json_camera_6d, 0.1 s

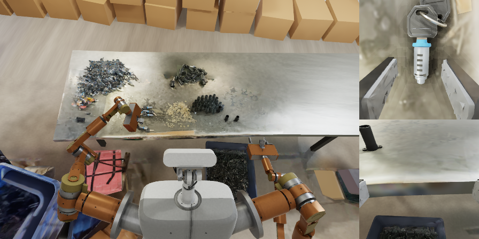R 482 123 1368, 1 -63 78, 100 3 1, 84. L -253 41 1412, 27 51 82, -15 86 -48, 32. Camera 1284, 2 -49 -87
{"right": {"position": [0.482, 0.123, 1.368], "rotation": [0.028, -0.778, -0.628, 1.000, 0.028, 0.011], "gripper": 0.084}, "left": {"position": [-0.253, 0.041, 1.412], "rotation": [0.953, -0.007, -0.304, -0.148, 0.863, -0.484], "gripper": 0.032}}

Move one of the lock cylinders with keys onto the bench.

{"right": {"position": [0.481, 0.125, 1.369], "rotation": [0.028, -0.779, -0.627, 1.000, 0.028, 0.011], "gripper": 0.084}, "left": {"position": [-0.253, 0.043, 1.414], "rotation": [0.952, -0.002, -0.307, -0.154, 0.862, -0.482], "gripper": 0.032}}
